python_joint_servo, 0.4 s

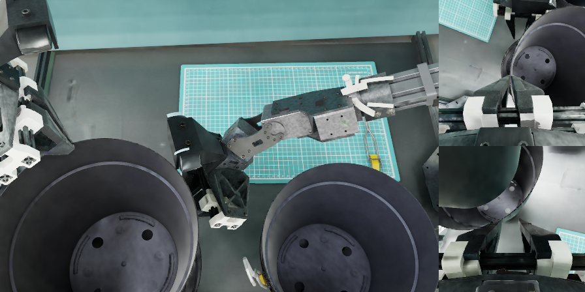R joints 1 16 6 33 31 -33, -72 77 157, -29 62 -73, 95 26 -16, 27. L joints -16 -32 14 6 83 -41, -56 209 345, -2 -43 -90, -91 -36 20, 1. Camera -275 16 767, 45 1 -89, -1 -100 -2
right.servo_j([0.019, 0.276, 0.106, 0.572, 0.537, -0.576])
right.gripper.move(0.027)
left.servo_j([-0.288, -0.552, 0.240, 0.107, 1.448, -0.709])
left.gripper.move(0.001)

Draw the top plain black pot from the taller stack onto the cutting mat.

right.gripper.move(0.028)
left.servo_j([-0.288, -0.538, 0.171, 0.108, 1.489, -0.709])
left.gripper.move(0.000)
